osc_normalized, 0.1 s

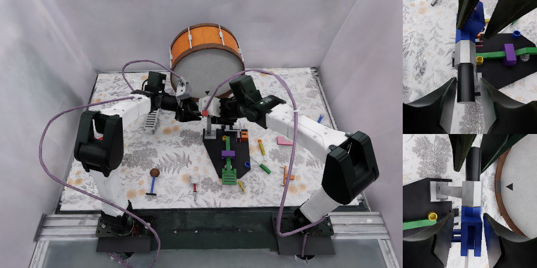R 363 -24 175, 37 66 -65, 87 -1 49, 39. L 381 48 151, -4 -97 -25, -100 5 -1, 32. Camera -126 23 853, 51 2 -86, 0 -100 -2

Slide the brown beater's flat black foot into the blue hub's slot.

[0.000, 0.000, 0.000, 0.000, 0.000, 0.000, 0.15, 0.000, 0.004, 0.003, 0.000, 0.000, 0.000, 0.28]
